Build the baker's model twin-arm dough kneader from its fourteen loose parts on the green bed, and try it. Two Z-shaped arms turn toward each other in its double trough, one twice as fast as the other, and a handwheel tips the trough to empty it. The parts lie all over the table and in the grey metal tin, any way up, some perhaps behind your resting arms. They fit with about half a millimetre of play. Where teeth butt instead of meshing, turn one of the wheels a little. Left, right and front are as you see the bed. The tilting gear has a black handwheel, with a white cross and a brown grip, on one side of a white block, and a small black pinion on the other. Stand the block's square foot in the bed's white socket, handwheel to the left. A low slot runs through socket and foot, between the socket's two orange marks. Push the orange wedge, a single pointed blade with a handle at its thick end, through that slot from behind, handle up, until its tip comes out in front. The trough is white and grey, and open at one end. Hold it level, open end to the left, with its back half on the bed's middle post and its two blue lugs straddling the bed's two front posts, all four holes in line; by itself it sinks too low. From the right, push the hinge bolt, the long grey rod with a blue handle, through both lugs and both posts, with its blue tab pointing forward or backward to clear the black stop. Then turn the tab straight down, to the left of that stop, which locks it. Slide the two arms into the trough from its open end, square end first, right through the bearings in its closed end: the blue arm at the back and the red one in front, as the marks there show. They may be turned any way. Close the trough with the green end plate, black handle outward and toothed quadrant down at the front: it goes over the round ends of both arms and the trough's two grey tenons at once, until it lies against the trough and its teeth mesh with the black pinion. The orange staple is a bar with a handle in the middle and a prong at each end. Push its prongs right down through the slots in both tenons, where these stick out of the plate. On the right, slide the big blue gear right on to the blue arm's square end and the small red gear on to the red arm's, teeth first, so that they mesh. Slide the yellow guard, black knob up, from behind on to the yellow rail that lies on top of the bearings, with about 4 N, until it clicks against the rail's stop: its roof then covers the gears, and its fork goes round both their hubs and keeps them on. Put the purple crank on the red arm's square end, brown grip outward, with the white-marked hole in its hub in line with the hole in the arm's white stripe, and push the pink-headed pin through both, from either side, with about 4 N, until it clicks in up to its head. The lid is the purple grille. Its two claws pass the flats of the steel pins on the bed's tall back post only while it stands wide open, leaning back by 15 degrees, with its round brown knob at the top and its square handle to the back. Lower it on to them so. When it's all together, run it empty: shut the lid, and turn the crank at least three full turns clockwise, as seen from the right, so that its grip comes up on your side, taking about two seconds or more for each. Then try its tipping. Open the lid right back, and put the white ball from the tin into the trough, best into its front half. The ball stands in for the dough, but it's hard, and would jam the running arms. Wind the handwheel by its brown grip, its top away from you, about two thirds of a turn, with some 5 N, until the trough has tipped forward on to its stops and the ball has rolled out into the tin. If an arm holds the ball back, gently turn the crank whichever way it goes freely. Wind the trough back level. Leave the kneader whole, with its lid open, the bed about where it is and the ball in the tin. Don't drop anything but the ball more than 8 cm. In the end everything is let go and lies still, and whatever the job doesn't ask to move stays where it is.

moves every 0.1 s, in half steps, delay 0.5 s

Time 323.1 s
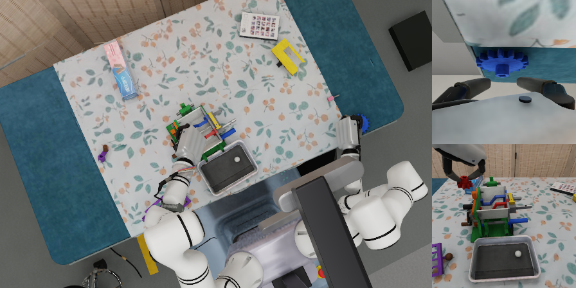C584 R628836306569564534455500590032e637766252 L481792281460591515559513580019e481688231

L532638479500504490490
L534636475502498489490
L526628481501496492490
L518616487
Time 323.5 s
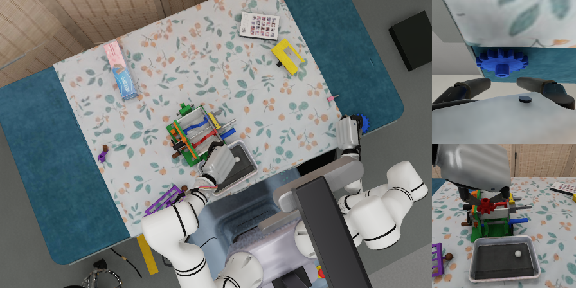C584 R628836306569564534455500590032e637766252 L502806272473593526578505563019e477706237

L508566494e490564483
L504522495e488522491
L501498504
L499498506
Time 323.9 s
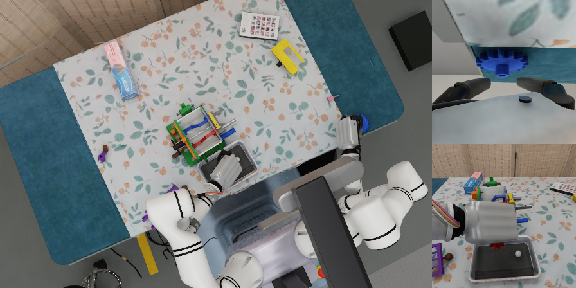C584 R628836306569564534455500590032e637766252 L507830269477594527578501562019e475729240

hold
hold
hold
hold
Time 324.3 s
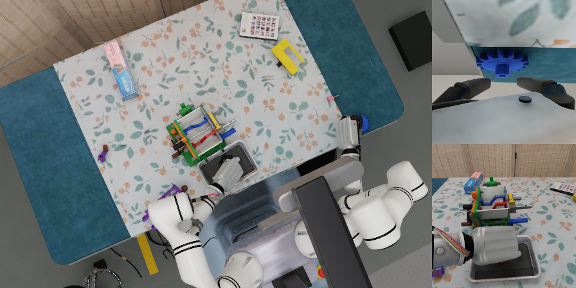C584 R628836306569564534455500590032e637766252 L508838268478594527578501563019e474740238

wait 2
L500506500
L500512500
L502516496
L501510494
L499504496
L500500500
hold
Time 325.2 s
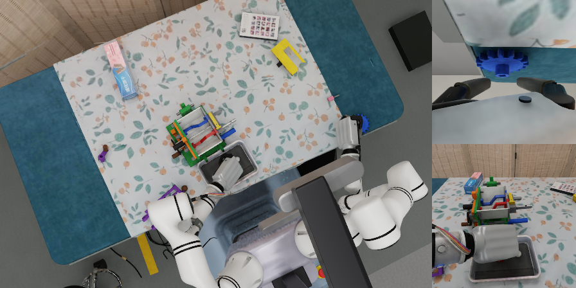C584 R628836306569564534455500590032e637766252 L508839269478594528578500563019e474741238

hold
hold
L499500498500500500538
L500500500500500500538
